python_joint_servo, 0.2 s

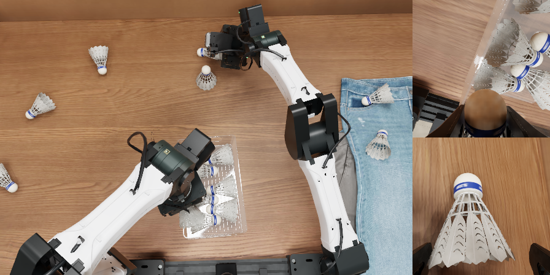R joints 17 160 142 -35 -22 -69, 618 -13 42, 45 51 -74, 88 -10 46, 71. L joints -39 82 58 -69 7 -63, 154 95 131, -11 -6 -99, 40 -92 1, 30. Camera 18 42 939, 34 0 -94, -3 -100 -1
right.servo_j([0.291, 2.789, 2.475, -0.604, -0.382, -1.204])
right.gripper.move(0.071)
left.servo_j([-0.679, 1.427, 1.009, -1.204, 0.119, -1.104])
left.gripper.move(0.030)

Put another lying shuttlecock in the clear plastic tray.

right.servo_j([0.299, 2.796, 2.473, -0.609, -0.368, -1.206])
right.gripper.move(0.065)
left.servo_j([-0.822, 1.620, 1.051, -1.039, 0.143, -1.162])
left.gripper.move(0.027)
